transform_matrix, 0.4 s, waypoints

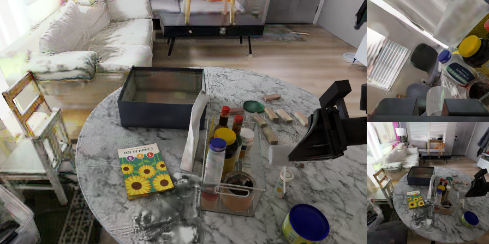R 407 40 219, 64 75 -19, 31 -47 -83, 5. Camera 286 447 585, 60 -51 -62, -63 -78 3
matrix: 0.703 0.308 0.641 0.407 -0.473 -0.470 0.745 0.040 0.531 -0.827 -0.185 0.219; gripper: 0.005

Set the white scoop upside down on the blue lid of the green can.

matrix: 0.607 -0.026 0.794 0.361 -0.785 -0.175 0.594 0.025 0.124 -0.984 -0.127 0.212; gripper: 0.000
